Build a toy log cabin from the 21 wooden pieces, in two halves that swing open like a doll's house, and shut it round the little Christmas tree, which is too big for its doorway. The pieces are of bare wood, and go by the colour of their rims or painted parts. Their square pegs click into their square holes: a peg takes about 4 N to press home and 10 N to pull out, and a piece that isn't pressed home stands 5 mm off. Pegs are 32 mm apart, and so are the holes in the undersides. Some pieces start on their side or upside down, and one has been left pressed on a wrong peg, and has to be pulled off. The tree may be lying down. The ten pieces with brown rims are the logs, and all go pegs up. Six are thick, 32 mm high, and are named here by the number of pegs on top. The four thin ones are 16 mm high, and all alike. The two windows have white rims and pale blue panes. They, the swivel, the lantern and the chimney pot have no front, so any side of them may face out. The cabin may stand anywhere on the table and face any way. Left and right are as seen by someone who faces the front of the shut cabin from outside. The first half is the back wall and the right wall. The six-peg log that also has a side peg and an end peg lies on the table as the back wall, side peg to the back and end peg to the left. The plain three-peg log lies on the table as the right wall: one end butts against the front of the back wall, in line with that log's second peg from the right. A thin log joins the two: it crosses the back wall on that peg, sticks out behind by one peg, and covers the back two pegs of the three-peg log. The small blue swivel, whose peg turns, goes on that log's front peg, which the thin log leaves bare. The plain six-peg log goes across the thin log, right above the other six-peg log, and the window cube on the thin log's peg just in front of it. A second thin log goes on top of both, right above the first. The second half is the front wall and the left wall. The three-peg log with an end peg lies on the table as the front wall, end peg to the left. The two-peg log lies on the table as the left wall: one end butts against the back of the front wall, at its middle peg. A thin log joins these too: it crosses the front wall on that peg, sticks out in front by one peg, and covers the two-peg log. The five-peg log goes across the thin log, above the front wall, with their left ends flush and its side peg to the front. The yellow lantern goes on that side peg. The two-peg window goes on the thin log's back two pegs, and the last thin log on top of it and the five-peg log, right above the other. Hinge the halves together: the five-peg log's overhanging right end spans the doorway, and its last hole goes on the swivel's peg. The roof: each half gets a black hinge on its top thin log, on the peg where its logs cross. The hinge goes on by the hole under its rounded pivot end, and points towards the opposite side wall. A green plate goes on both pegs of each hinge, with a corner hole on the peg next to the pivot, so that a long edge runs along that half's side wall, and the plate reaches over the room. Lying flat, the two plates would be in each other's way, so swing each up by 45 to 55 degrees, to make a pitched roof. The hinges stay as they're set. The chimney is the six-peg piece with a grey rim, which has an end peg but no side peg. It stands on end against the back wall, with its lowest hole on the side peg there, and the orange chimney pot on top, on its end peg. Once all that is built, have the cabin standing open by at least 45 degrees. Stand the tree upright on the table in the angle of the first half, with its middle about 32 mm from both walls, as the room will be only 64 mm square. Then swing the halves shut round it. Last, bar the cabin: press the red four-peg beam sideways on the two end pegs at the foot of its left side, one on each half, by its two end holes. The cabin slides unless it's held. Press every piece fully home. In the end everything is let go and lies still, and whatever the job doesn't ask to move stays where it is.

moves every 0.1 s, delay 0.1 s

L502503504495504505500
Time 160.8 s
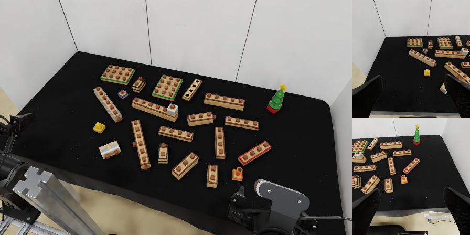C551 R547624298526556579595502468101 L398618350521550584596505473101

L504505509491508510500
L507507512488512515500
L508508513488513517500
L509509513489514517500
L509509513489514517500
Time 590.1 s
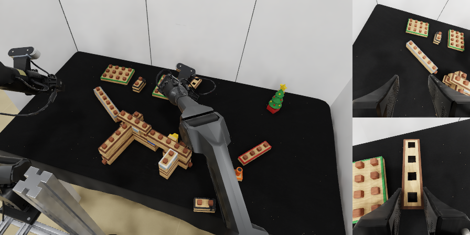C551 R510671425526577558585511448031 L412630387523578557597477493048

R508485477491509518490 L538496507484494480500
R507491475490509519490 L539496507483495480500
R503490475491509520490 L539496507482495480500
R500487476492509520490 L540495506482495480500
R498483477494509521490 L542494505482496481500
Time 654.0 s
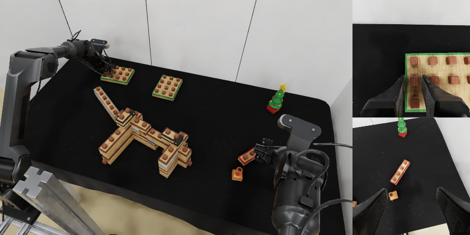C551 R566631328530574559589501453079 L422681467512586549596502473019

L500499500500500500475
L500499500500500501488
L500499500500500501488
L500499500500500500488
hold
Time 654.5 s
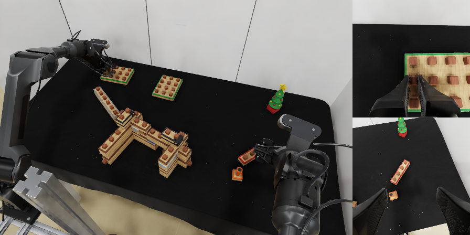C551 R566631328530574559589501453079 L422681467512586549596502473013

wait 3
L500489500
L500478501
L511463496499504501490
L521449492499507501490
L530451486499511501490
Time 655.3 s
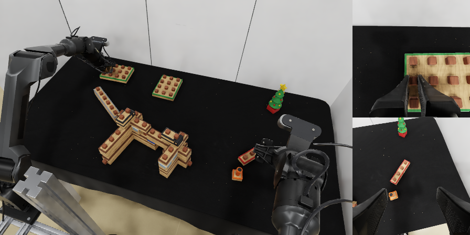C551 R566631328530574559589501453079 L425672466513588546595502470013

L537460482499514501490
L539470479499515502490
L529481483499511501490
L529481482499511500490
L531480480498512500490
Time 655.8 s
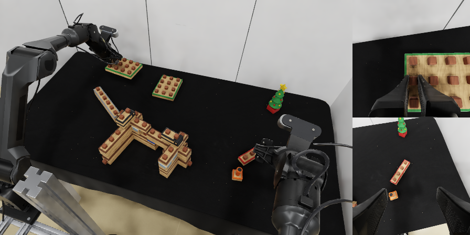C551 R566631328530574559589501453079 L436663461518588543589504455013

L536479475498514500490
L530482479498512499490
L530481479499512499490
L531481476499513500490
L534479472498515500490
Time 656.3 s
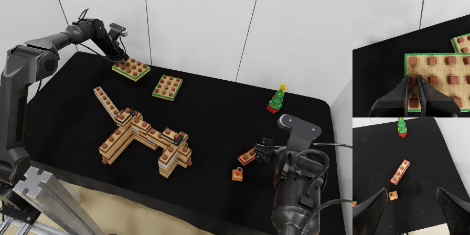C551 R566631328530574559589501453079 L447658453523590538580504440013

L527483477498512499490
L527483475498512499490
L528481473499513499490
L532479468499515499490
L534480464498517500490
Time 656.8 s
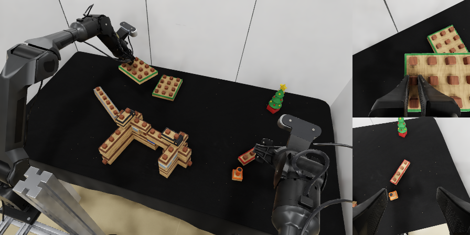C551 R566631328530574559589501453079 L459651443530590532567504425013

L533483461497518500490
L530485462497518500490
L529485461498518499490
L528485459498518499490
L526487461498517499490
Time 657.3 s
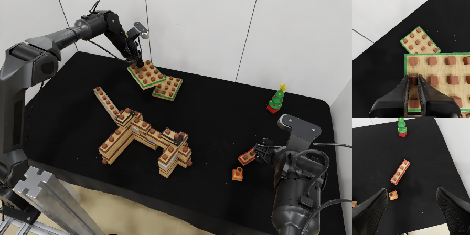C551 R566631328530574559589501453079 L469646432535591523549503413013

L526488459498517499490
L525489457498518499490
L522490459497517499490
L522490457497518499490
L521490455497518499490
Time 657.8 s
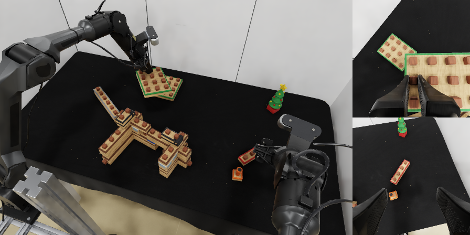C551 R566631328530574559589501453079 L480642416540591513525502403013

L519491458498517499490
L518492456498518499490
L517493454498519499490
L515494457498517499490
L514494455497517498490
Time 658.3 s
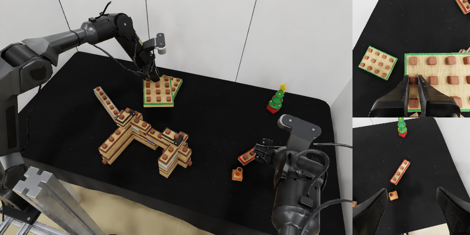C551 R566631328530574559589501453079 L487639402543590503502502400013

L514494453497518498490
L512495457497517498490
L511495455498518498490
L510495452498519498490
L508496456497517498490
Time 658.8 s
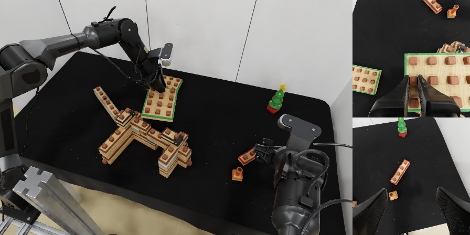C551 R566631328530574559589501453079 L491638388544590494481502402013

L508496454497517498490
L506496452497518497490
L505496455497517498490
L504498456497517497490
L502500458497516498490
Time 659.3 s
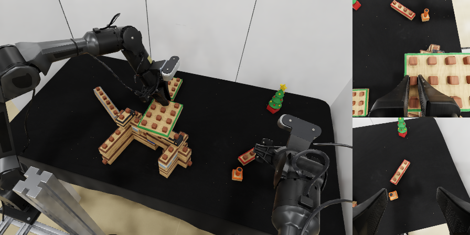C551 R566631328530574559589501453079 L494637372544588482458503409013

L501501461497514498490
L501500466498512498490
L500504475498508498490
L500507482498505499490
L500508488498503499490
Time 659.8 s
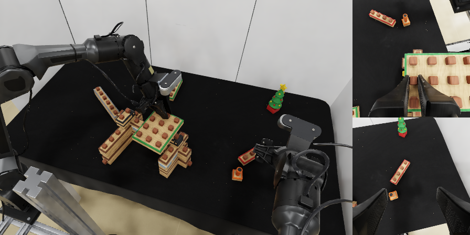C551 R566631328530574559589501453079 L494639363542587476446502416013

L501508491498502498490
L501508491498502498490
L501508491498502499490
L501508491
L501507491
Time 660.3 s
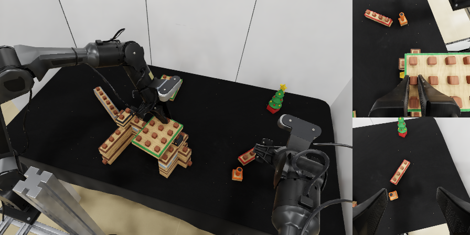C551 R566631328530574559589501453079 L494643362542587475445503417013

L501506491
L501504492
L501502492
L501502493
L501502493
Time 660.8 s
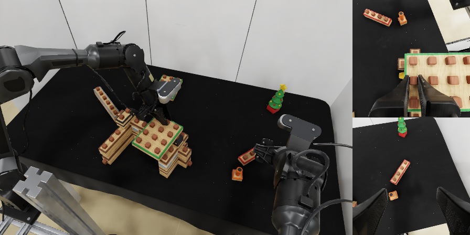C551 R566631328530574559589501453079 L494643361543587475445503417013

L500501494
L500501496
L500501498
hold
hold
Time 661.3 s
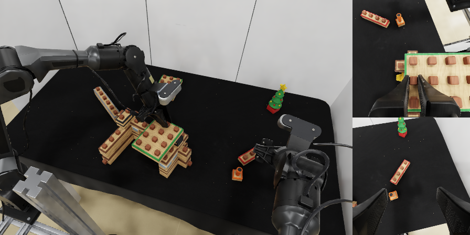C551 R566631328530574559589501453079 L494644359543586473445501417013

hold
L500502500
L500504500
L500505500
L501505500
L501504500
L500503500
L500502500
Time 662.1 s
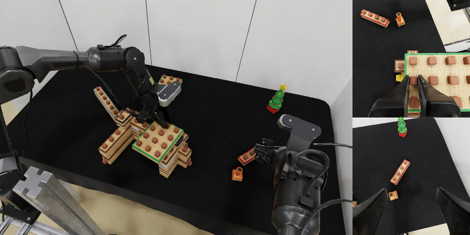C551 R566631328530574559589501453079 L494645359543586473445502417013

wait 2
L500502501
L500502501
hold
L500501500
L500501501
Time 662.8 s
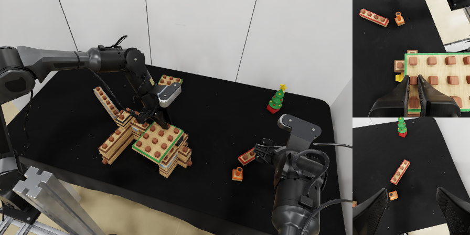C551 R566631328530574559589501453079 L494646359543586473444502417013

L500502501
L500502500
L500502500
L500502500
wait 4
L500502500
L500503500
L496512500500502503490
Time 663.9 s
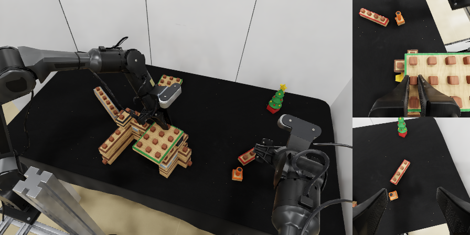C551 R566631328530574559589501453079 L494647359542586473444501417013

L491520500501503506490
L485530499500504509490
L478542498499504513490
L476544498499505514490
L479550497498504512490
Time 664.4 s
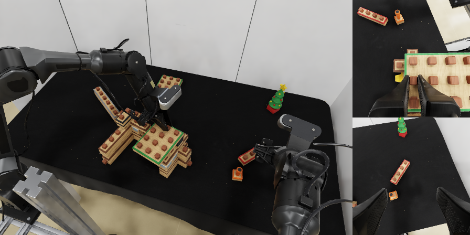C551 R566631328530574559589501453079 L494649360542587473443502418013

L482554498499503510490
L482553498499503510490
L482551497499503511490
L482548498499503511490
L482548497499503511490
